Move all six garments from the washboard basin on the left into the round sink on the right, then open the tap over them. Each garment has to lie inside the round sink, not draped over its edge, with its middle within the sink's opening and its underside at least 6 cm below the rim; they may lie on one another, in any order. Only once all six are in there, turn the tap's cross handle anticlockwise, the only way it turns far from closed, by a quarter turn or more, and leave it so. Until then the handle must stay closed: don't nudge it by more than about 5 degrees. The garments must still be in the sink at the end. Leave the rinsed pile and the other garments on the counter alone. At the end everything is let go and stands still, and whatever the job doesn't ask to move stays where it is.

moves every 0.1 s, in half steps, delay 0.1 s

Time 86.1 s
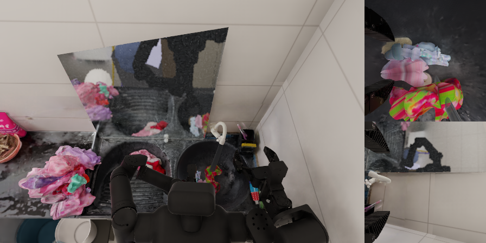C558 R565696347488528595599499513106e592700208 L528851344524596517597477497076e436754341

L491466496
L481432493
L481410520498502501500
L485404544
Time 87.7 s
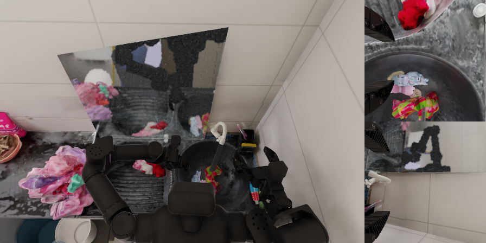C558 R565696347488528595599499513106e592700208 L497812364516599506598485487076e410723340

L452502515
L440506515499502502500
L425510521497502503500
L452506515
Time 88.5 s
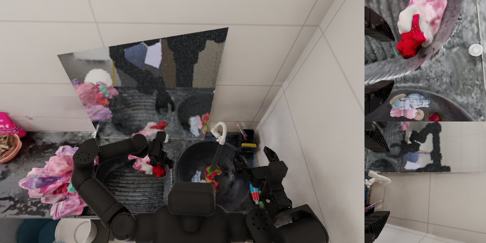C558 R565696347488528595599499513106e592700208 L474815370512599501598488483076e401720333

L452510515499500502500
L442512514499504502500
L429514520
L450508514499500502500
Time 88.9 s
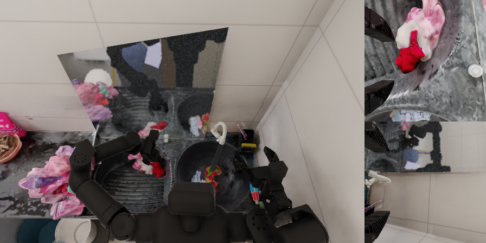C558 R565696347488528595599499513106e592700208 L461817373510599500598490481076e398719330

L460508511
L464508512498502501500
L463508510
L469504509499500502500
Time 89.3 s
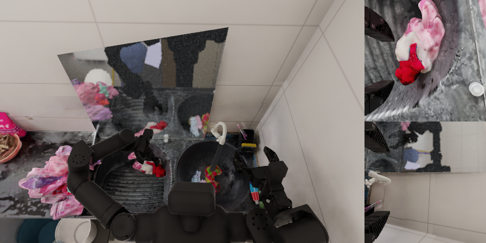C558 R565696347488528595599499513106e592700208 L454819375510600499598490480076e397719329

L477504506
L481504507
L485504504
L486502502
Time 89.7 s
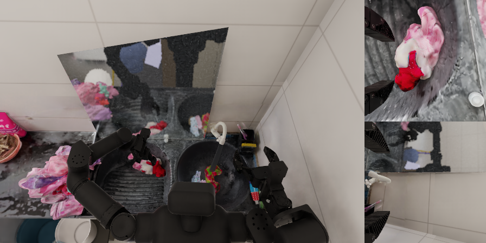C558 R565696347488528595599499513106e592700208 L450819376509600498598491480076e397719329

L488502501
L488502503498502501500
L487504504
L491502505
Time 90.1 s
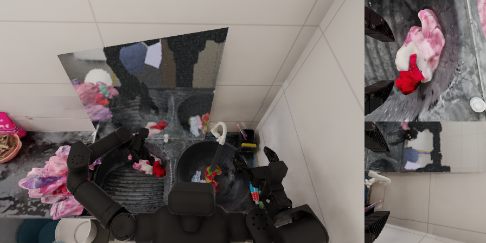C558 R565696347488528595599499513106e592700208 L447820377508600497597491479076e397719329

L494502502
hold
hold
hold
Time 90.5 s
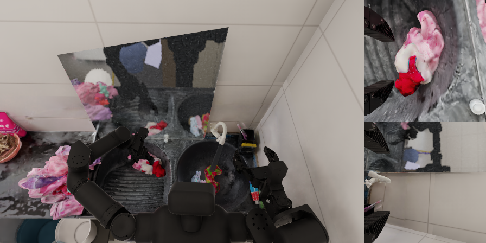C558 R565696347488528595599499513106e592700208 L447820377508600497597491479076e397720329

L498530501500506500517
L496560501502514499517
L501552496500512500513
L503548495500506500505
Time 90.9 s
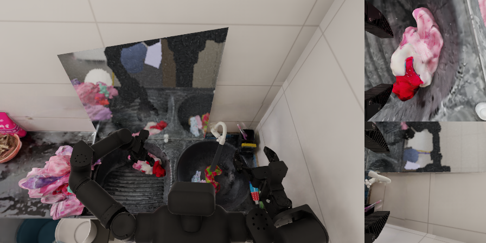C558 R565696347488528595599499513106e592700208 L446827377508600498596492474090e398722330

L504552499500506500500
L503554495500506500500
L503532497
L503524495
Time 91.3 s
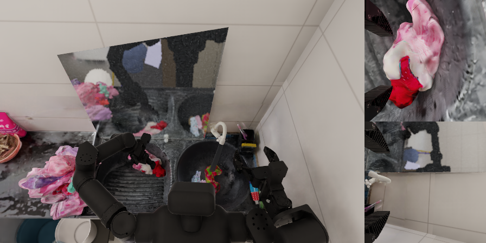C558 R565696347488528595599499513106e592700208 L446837377508600498595492469093e401726332

L504526499
L503528497
L503522497
L502518499
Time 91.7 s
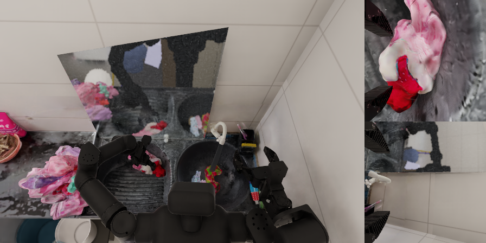C558 R565696347488528595599499513106e592700208 L447841377508600498595492469093e402728333

L502516499
L502514499
L504512499
L502512499
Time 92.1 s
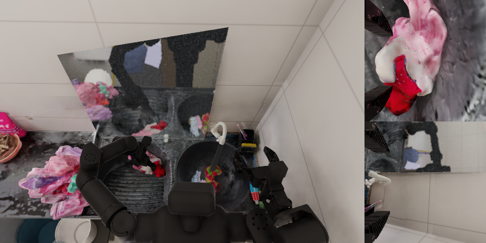C558 R565696347488528595599499513106e592700208 L447844377508600498595492470093e403730333

L502512499
L501508498
L504504499
hold
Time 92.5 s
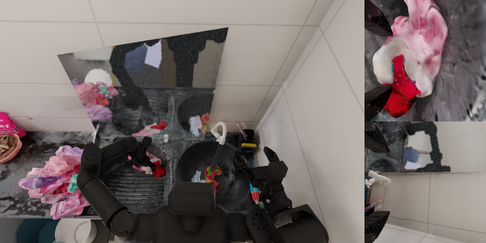C558 R565696347488528595599499513106e592700208 L447845377508600498595492470093e403730333

hold
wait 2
L500500500500500500460
L500500500500500500460
L500500500500500500460
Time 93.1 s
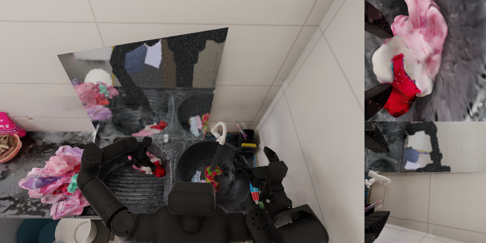C558 R565696347488528595599499513106e592700208 L448845376509600497595490470070e403730333

L492502502501500502460
L491502507501500502460
L497500505501500502460
L502500501500500500466
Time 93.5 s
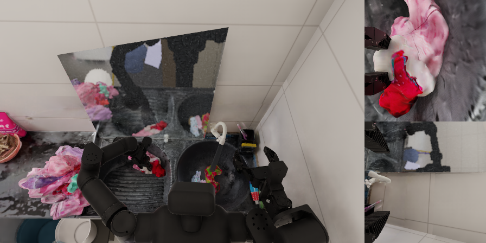C558 R565696347488528595599499513106e592700208 L447845377508600497595492469031e403730334

L502500501502500499470
L501500502502500499471
L501500502500500500471
L498474501
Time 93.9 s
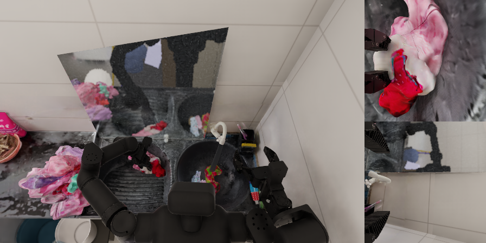C558 R565696347488528595599499513106e592700208 L447846377508600498595492469030e403729333

L496448501
L502420501503498497490
L509406504505496496476
L519398501505496495478
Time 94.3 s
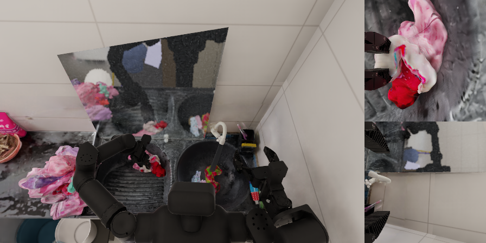C558 R565696347488528595599499513106e592700208 L447832376509600498595491471022e399724331

L523398500507496494479
L539404491508494492479
L555412482508492492490
L571424472508492492490
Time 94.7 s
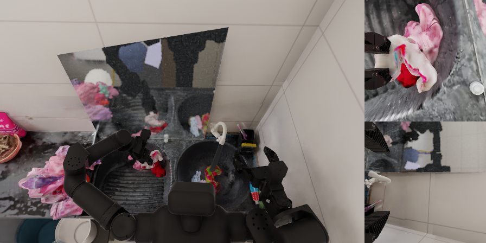C558 R565696347488528595599499513106e592700208 L455814373514599503596487476022e394718326

L583434468508492492490
L576448468506494492490
L565458471507496494490
L554466477507494494490
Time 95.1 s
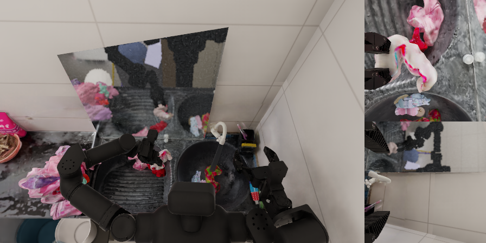C558 R565696347488528595599499513106e592700208 L469804368518598507597484481022e392716324

L537476483503498495490
L528480488503498497490
L529480492
L530480487503500497490
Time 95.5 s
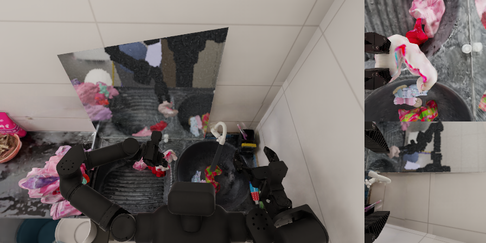C558 R565696347488528595599499513106e592700208 L477799364520597510597482484022e392716324

L523484492
L519486493501498498490
L517488493
L513490494
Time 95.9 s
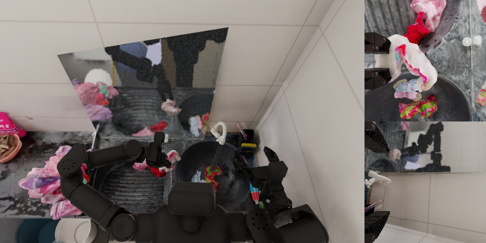C558 R565696347488528595599499513106e592700208 L481797363522597511597480485022e393715324

L512490497
L510490497504500499490
L510490497
L507492496
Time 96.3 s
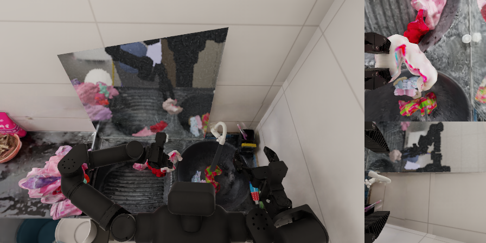C558 R565696347488528595599499513106e592700208 L483796362522597512597480485022e393715325

L506492498
L504494499
L502496501
L502496501
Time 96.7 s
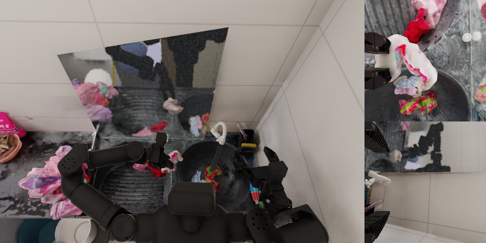C558 R565696347488528595599499513106e592700208 L484795362522597513597480485021e393715325

L501496502
L501496502
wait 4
L529504492499498496490
L558506484500496494490
L572510474500498492490
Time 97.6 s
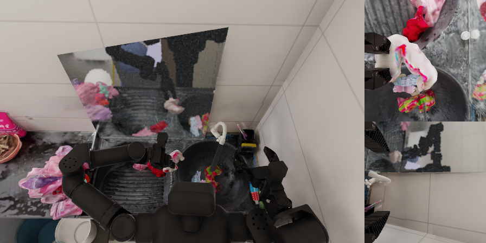C558 R565696347488528595599499513106e592700208 L488795361523596514597478487021e395715327

L543508482
L544508486499500496490
L560508485500498494490
L572510476500500492490
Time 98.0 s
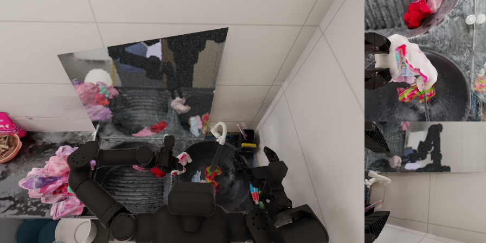C558 R565696347488528595599499513106e592700208 L501797358528595515596474488021e400718333

L543508484
L544508486498498494490
L560510485500496494490
L572510476500500492490
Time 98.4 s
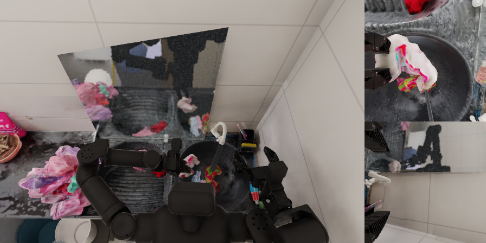C558 R565696347488528595599499513106e592700208 L510798355531594515595470489021e406720337

L543508484
L544508486500498494490
L560508485500496494490
L572510474498498492490
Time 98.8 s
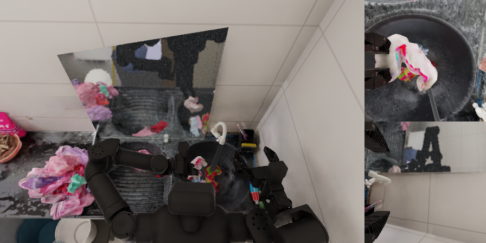C558 R565696347488528595599499513106e592700208 L523800351535592516593466490021e415725342

L542508488
L542508488501498496490
L561508487500498494490
L572512476498500492490
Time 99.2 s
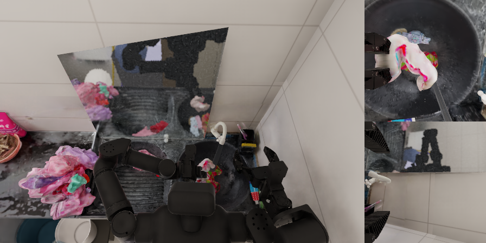C558 R565696347488528595599499513106e592700208 L534801348539591516592462491021e424729346

L543508490
L542508488501498496490
L559508488502496493490
L572512476500498492490
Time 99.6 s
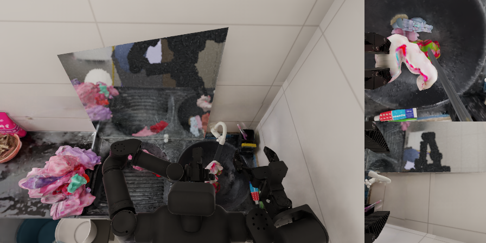C558 R565696347488528595599499513106e592700208 L543802347542589517591459493021e432732348

L542510486
L540518487498498494490
L553528487500496492490
L562536476500498492490
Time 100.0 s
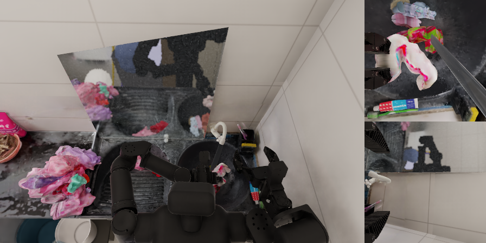C558 R565696347488528595599499513106e592700208 L554804344546587518589454494021e442737348

L545552483500498494490
L532566487e523560479
L521574488499498498490e515564473
L515576486499500496490
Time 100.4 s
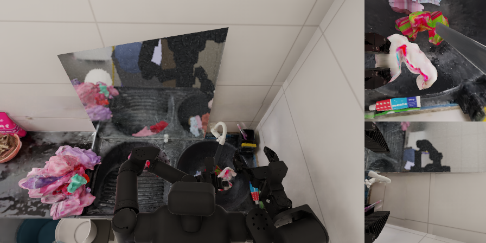C558 R565696347488528595599499513106e592700208 L563816341550584520587450495021e449747345

L505578488499500496490
L498580492499500496490
L498548494e494540477
L496550495e492542473
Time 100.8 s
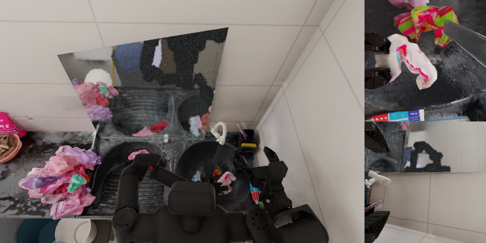C558 R565696347488528595599499513106e592700208 L564828339552583519585448494021e450755342

L501562498501498496490
L498572494
L496552493
L501540498e500530477
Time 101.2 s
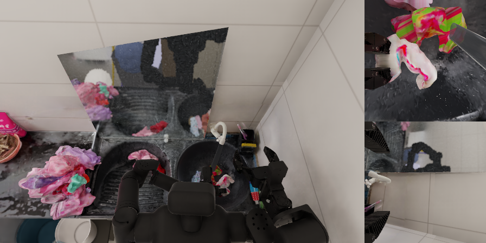C558 R565696347488528595599499513106e592700208 L564839339554582520584446494021e449762337

L504536499e499532473
L501538498
L502530499
L502524499
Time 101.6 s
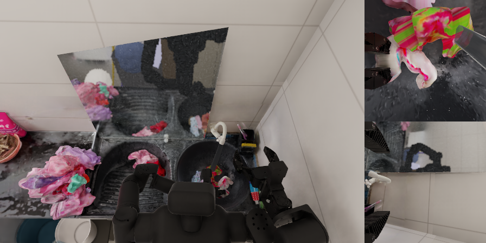C558 R565696347488528595599499513106e592700208 L564846339554582520584446494021e450767333

L501520498
L501516498e495520481
L503514495e494522479
L499514498
